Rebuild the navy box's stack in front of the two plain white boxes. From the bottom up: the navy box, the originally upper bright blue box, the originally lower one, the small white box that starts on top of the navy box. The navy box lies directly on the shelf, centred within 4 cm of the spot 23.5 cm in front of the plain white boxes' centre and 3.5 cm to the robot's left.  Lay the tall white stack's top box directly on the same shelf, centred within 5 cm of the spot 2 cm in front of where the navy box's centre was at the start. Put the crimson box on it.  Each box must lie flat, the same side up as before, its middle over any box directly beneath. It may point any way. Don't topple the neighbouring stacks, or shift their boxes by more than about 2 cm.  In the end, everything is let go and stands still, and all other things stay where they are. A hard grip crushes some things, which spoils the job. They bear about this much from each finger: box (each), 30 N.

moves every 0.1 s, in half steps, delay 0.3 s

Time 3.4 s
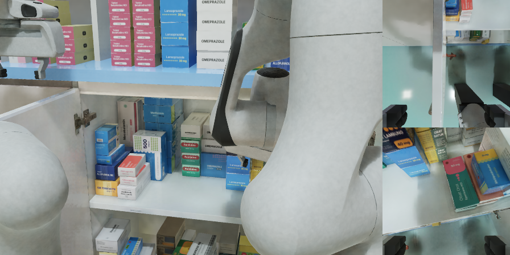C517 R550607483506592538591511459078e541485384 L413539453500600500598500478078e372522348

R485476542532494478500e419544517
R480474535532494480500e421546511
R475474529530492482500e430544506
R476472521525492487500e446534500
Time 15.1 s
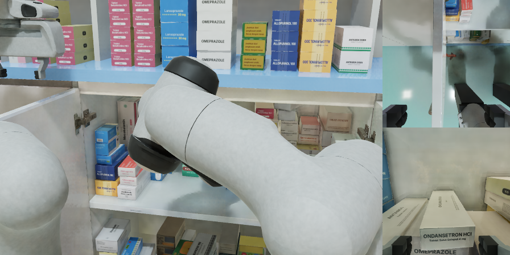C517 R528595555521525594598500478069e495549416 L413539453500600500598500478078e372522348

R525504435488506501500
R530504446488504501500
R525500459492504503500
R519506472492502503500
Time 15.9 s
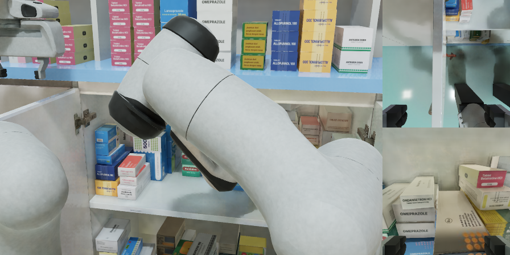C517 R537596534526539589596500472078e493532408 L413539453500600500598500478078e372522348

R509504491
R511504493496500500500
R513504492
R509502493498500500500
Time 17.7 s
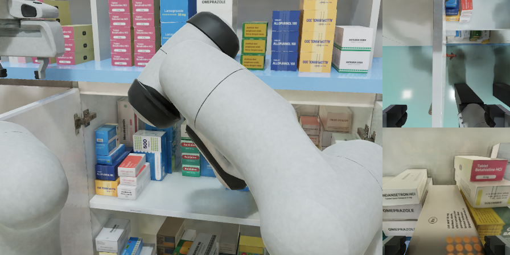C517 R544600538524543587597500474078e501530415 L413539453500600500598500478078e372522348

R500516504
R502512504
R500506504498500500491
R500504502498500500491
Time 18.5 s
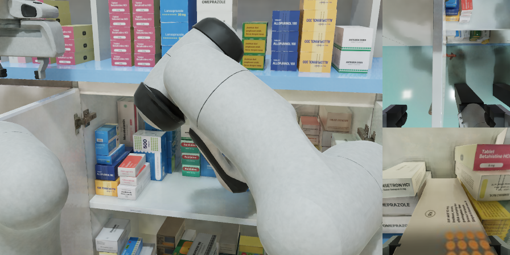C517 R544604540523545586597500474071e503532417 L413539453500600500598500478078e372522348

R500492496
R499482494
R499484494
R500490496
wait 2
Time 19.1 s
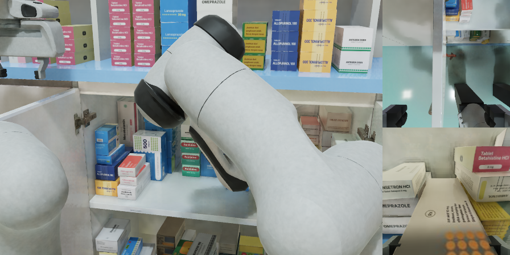C517 R544603539523546586597500474071e503531417 L413539453500600500598500478078e372522348

R498496500
R500496500
hold
hold
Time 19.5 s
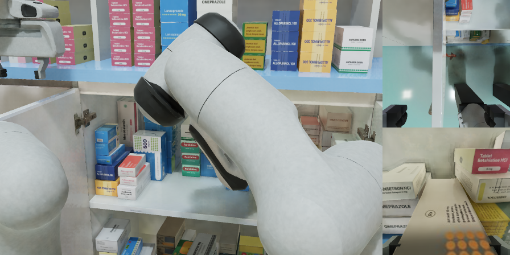C517 R544603539523546586597500474071e503530416 L413539453500600500598500478078e372522348

hold
hold
R495494470
R489488441496498500500
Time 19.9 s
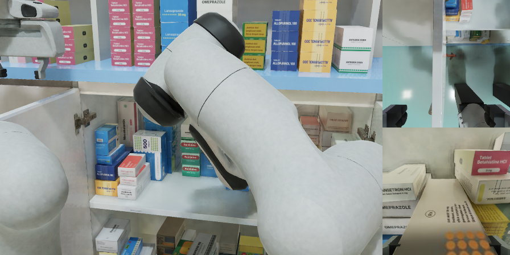C517 R544602539523546586597500474071e503529415 L413539453500600500598500478078e372522348

R487488443
R486488447494500501500
R488490449494502501500
R481494428492504501500
R484490450
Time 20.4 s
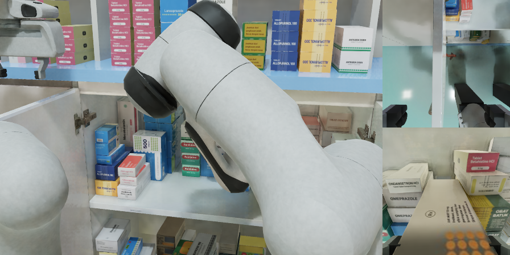C517 R542601530522547585597500475071e500525411 L413539453500600500598500478078e372522348

R479492458496504500500
R475496455496506500500
R464496434494506503500
R472496453496504500500
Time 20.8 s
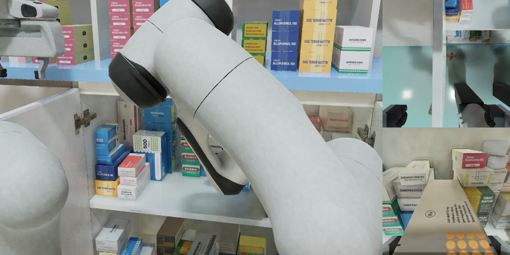C517 R539599519524550583596500473071e495518401 L413539453500600500598500478078e372522348

R465498480
R451500496
R426502486498498500500
R452502485e482500466
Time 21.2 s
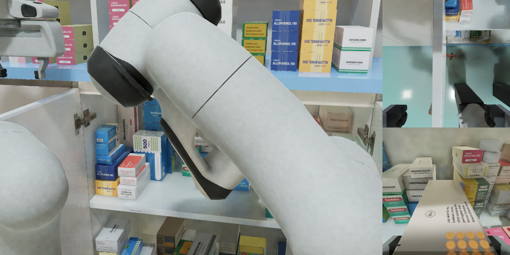C517 R532598509526552581595500470071e490515392 L413539453500600500598500478078e372522348

R463504496
R457510507498498498500
R424516507498494500500
R450512500
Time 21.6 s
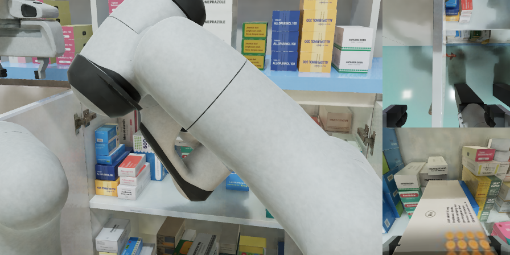C517 R521598507525553581596500471071e485517385 L413539453500600500598500478078e372522348

R474528505498498500500
R475546513496496500500
R451562516496494500500
R467538510
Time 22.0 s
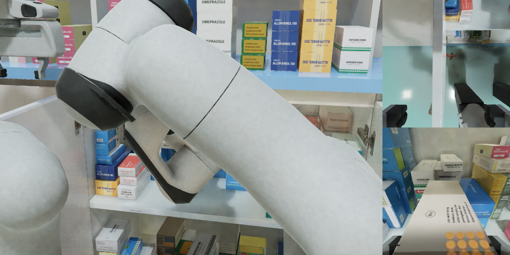C517 R510600507522553582596500473071e482520382 L413539453500600500598500478078e372522348

R483538512498498500500
R486550516494494501500
R478572521492492501500
R488570521492490503500
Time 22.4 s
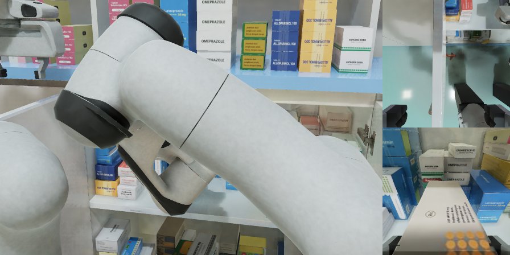C517 R503610510520554581597500476071e479527385 L413539453500600500598500478078e372522348

R500558518490490503500
R506534513492494503500
R500526504
R491528493
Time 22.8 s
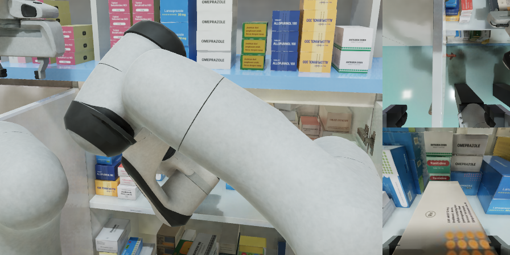C517 R501623513516559579598499481071e480533392 L413539453500600500598500478078e372522348

R493528489
R497522494
R500518496
R499522494
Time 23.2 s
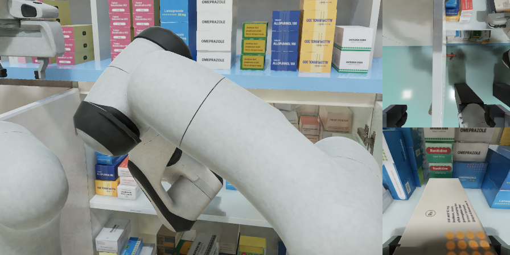C517 R501628513514561578599500483071e482535396 L413539453500600500598500478078e372522348

R500518496
R500512496
R500512496
R499516494
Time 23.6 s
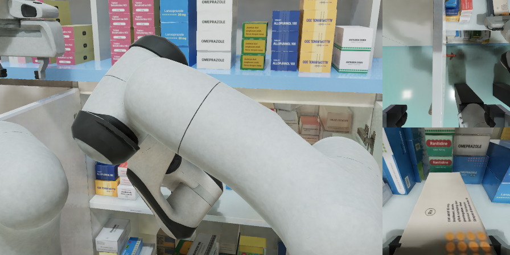C517 R501632512514560578599500483071e481538396 L413539453500600500598500478078e372522348

R499520492
R499516494
R500510496498500500508
R500504500498500500508
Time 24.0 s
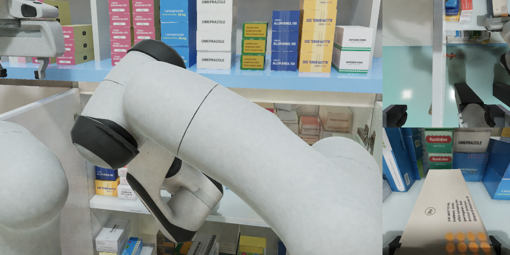C517 R501634511514560579599500483071e480540396 L413539453500600500598500478078e372522348

R500504500498500500506
R498504500
R498504498
hold
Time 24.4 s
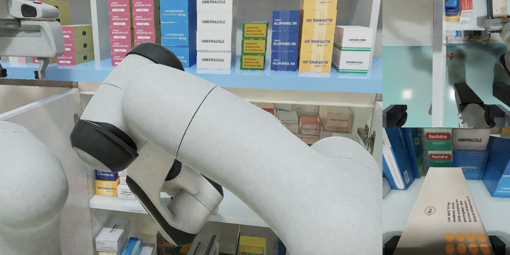C517 R501635511514560579599500483078e480541396 L413539453500600500598500478078e372522348

hold
hold
hold
hold
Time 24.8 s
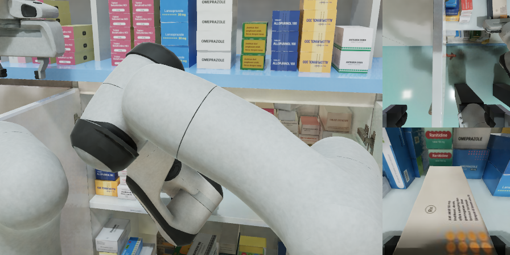C517 R501635511514561578599500483078e480541396 L413539453500600500598500478078e372522348

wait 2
R498520482492500501500
R494538462484500502500
R490534447480500504500
R492516447480500504500
R519490456488500503486
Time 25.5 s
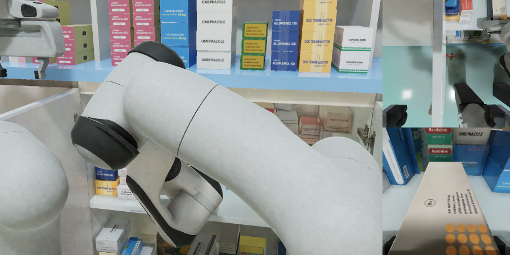C517 R500638508514564576599499483078e481539396 L413539453500600500598500478078e372522348

R544472467496500500486
R564466480502500500500
R561468489504502500506
R560466497506502499500
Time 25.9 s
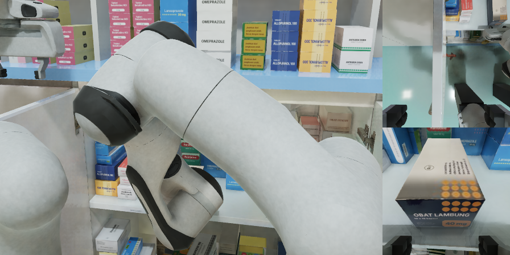C517 R501640498512572568599500483062e484531396 L413539453500600500598500478078e372522348

R568456510508502499500
R577444521508502499500
R579434539508504499500
R570436546508506499500
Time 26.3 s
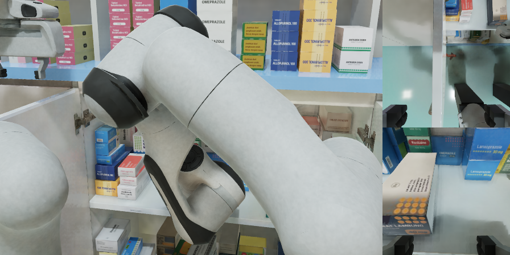C517 R513634496514570570598499481063e487525398 L413539453500600500598500478078e372522348

R550452551508504497500
R540470550506502497500
R536476550506502499500
R535482558506500499516
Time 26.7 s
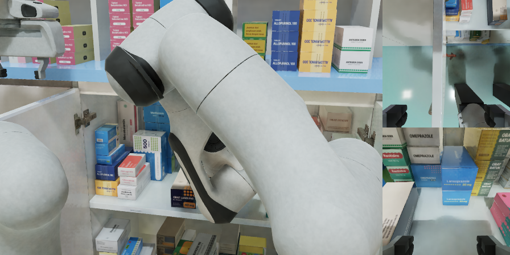C517 R530619505517565574597500478063e496519403 L413539453500600500598500478078e372522348

R523490562506498497516
R514500555506498497508
R511502543
R510500531504500500500
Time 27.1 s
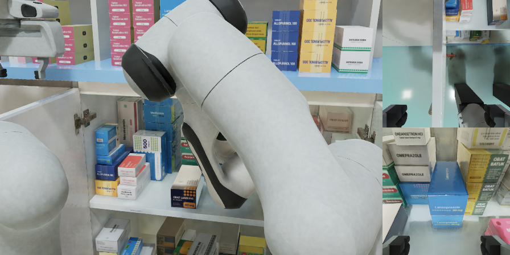C517 R537614514518562576597500477070e501518407 L413539453500600500598500478078e372522348

R509498529
R507502523504500500500
R504504520
R504502516e512506513
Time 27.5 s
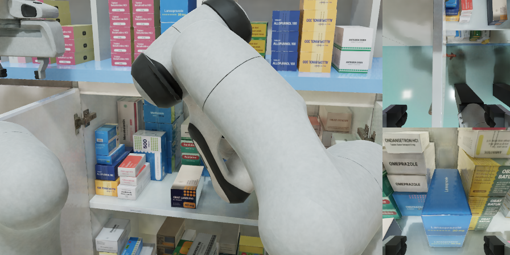C517 R540613524519559578597499477077e504522413 L413539453500600500598500478078e372522348

R504500516e513502511
R504500516502500500500
R504500516
R503504510
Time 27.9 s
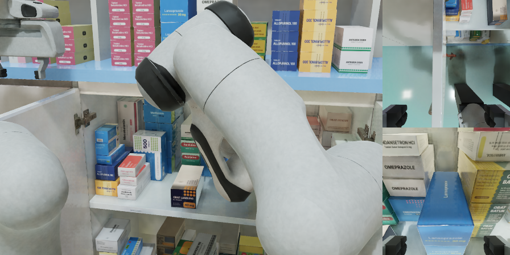C517 R542614527519558579597499478077e506524415 L413539453500600500598500478078e372522348

R503504506
hold
hold
hold
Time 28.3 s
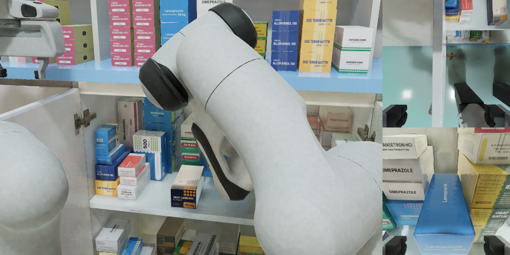C517 R542613529519558579597499477077e507525416 L413539453500600500598500478078e372522348

hold
R503500524502500500500
R507500543504500500500
R508502535
R507514523
R502518518
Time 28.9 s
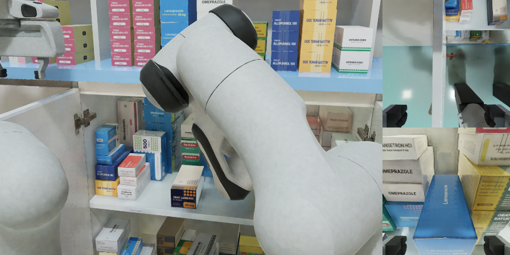C517 R543613532519557580597499477077e507526417 L413539453500600500598500478078e372522348

R500514518
R503522512496500500500
R500520504
R500516504496500502500
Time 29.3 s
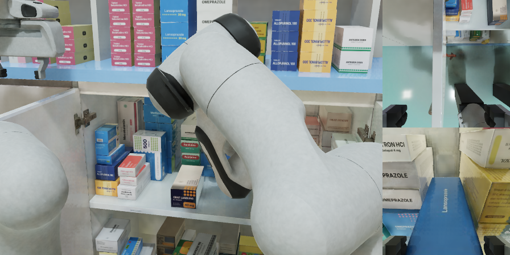C517 R544615538519556581597500478077e510529420 L413539453500600500598500478078e372522348

R500516504
R500510502
R500504502500500500496
hold
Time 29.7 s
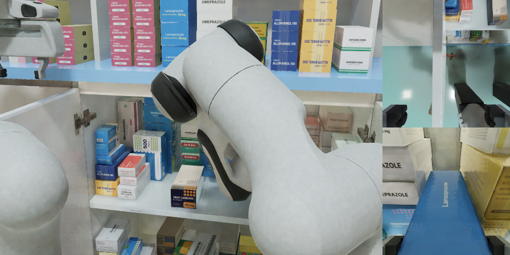C517 R544619539518558579597500477077e511531422 L413539453500600500598500478078e372522348

hold
hold
hold
R498490498
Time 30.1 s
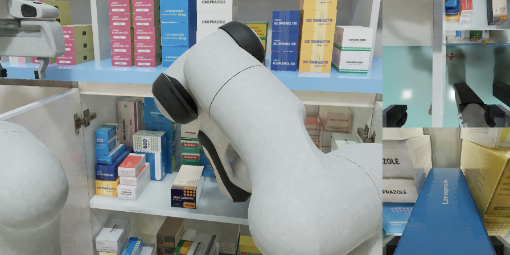C517 R544620539518559579597500478075e512532422 L413539453500600500598500478078e372522348

R497482494
R497484494
R499492494
hold
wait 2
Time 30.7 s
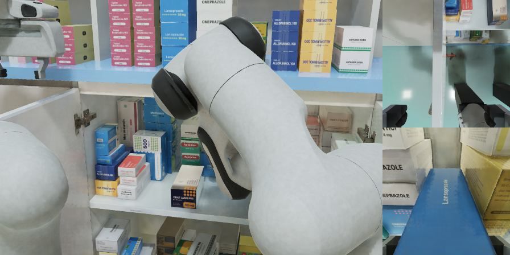C517 R544618538518559579597500477075e511530421 L413539453500600500598500478078e372522348

hold
R497496470
R491494441498498500500
R489492439
R489490443
R491490443498500500500
R487494425
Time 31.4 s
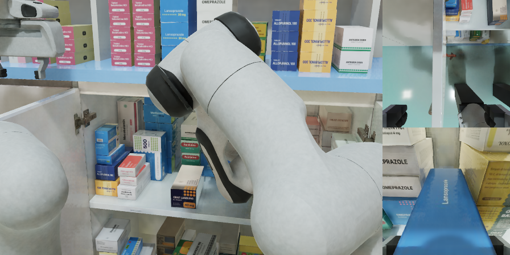C517 R543618531517559579598500478075e509527419 L413539453500600500598500478078e372522348

R490492447
R477490458500502498500
R463492458498504500500
R451490443498506500500
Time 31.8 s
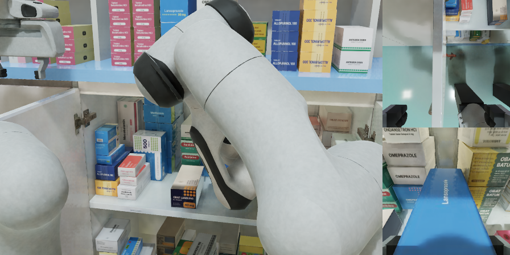C517 R540617519517561578598500479075e504522412 L413539453500600500598500478078e372522348

R467492462
R466496488
R452500504500498500500
R428502500
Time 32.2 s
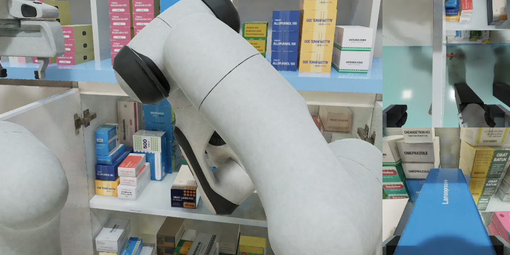C517 R533615510518561577597500477075e498519405 L413539453500600500598500478078e372522348

R445504494
R456502501500498498500
R451502512500492500500
R435504516500490500500
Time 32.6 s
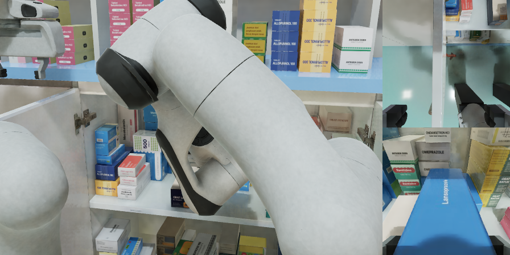C517 R521615508517562577597500478075e492519399 L413539453500600500598500478078e372522348

R449506508500494500500
R464506506500496500500
R470506505
R469506508500496500500
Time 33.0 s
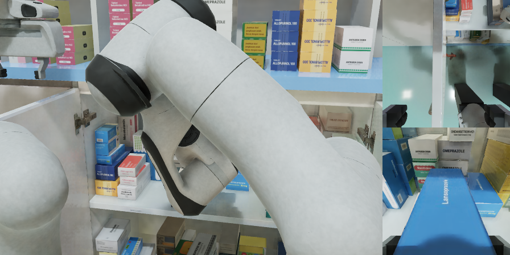C517 R510615510513561578599500483075e489520396 L413539453500600500598500478078e372522348

R474506505
R482506504500498500500
R490502503
R496506502
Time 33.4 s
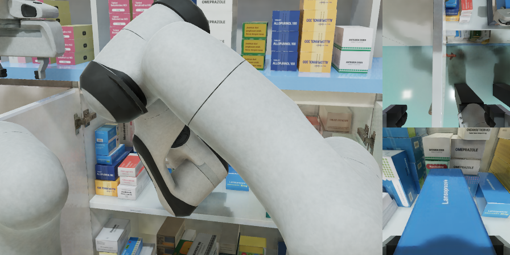C517 R503616511511561578599500486075e487522395 L413539453500600500598500478078e372522348

R500514500
R500518498
R498516500
R498514500
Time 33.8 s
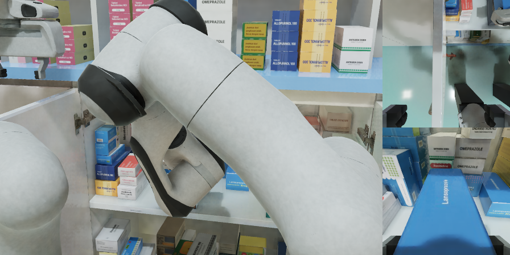C517 R501617511511562578599500486075e486523394 L413539453500600500598500478078e372522348

R498510500500500500504
R498506500
hold
hold
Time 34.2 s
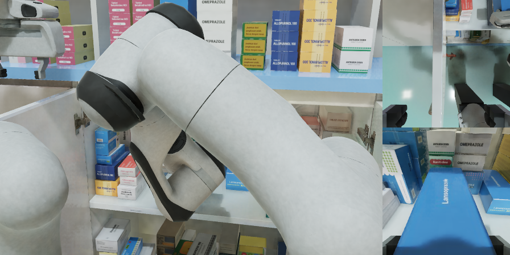C517 R501619511511561578599500486075e485525395 L413539453500600500598500478078e372522348

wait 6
R498524484496500500500
R496548468490500501500
R494556452486500502500
R494544450486500502500
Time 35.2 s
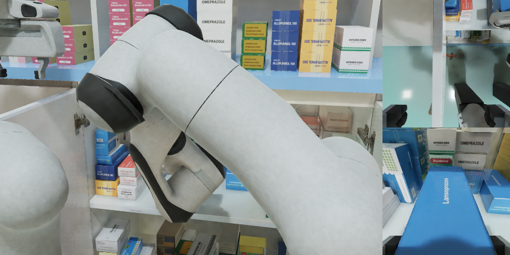C517 R501621511511562578599500486077e485526395 L413539453500600500598500478078e372522348

R513520452486500504500
R529502454486502504500
R555490473490504503487
R567490488494504501487
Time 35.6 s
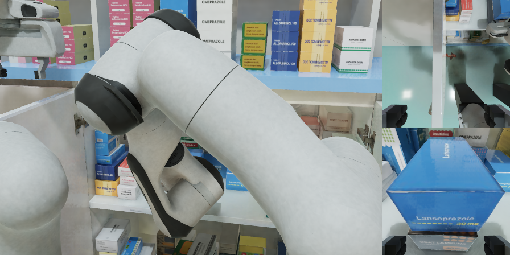C517 R500631501510569572599499486077e485526395 L413539453500600500598500478078e372522348

R572496494498504500500
R542496495498502500507
R538490500498502500500
R549482506496502500500
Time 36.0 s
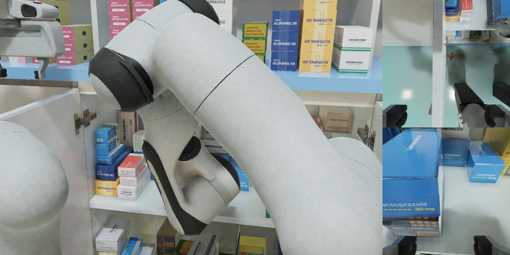C517 R512630497512573568599499483061e491519398 L413539453500600500598500478078e372522348

R574480510494502501500
R551484508
R538484512496500502500
R538482514494500501500
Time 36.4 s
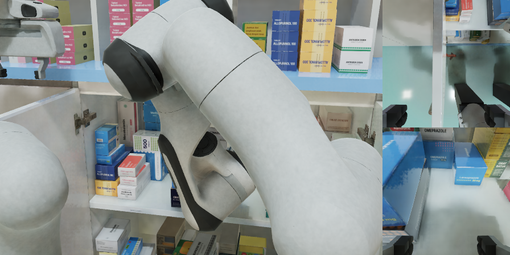C517 R520629497514573567598499481064e496517401 L413539453500600500598500478078e372522348

R559472523494500501500
R546478519
R530494529496498502500
R521506542e543502527
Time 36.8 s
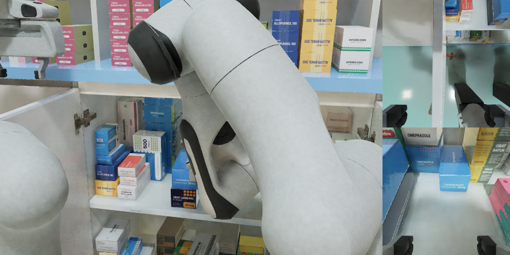C517 R531625500514575565598499480064e505512406 L413539453500600500598500478078e372522348

R539498558496502500500
R529508561498502500515
R499520557500500500515
R486528556502502500508
